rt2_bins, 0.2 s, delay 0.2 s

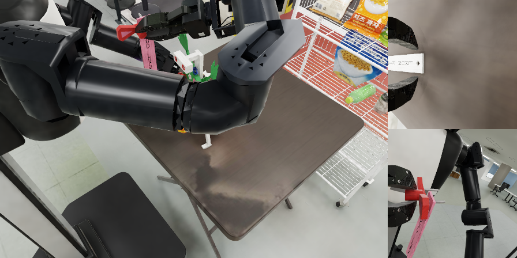R 265 -67 399, -67 68 -31, 53 14 -83, 21. L 568 164 -149, 49 11 -87, -23 97 0, 56. Camera -38 -644 820, 39 49 -78, 78 -63 0

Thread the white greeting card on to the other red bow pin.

0 128 128 128 128 128 128 255 128 128 128 128 128 128 238
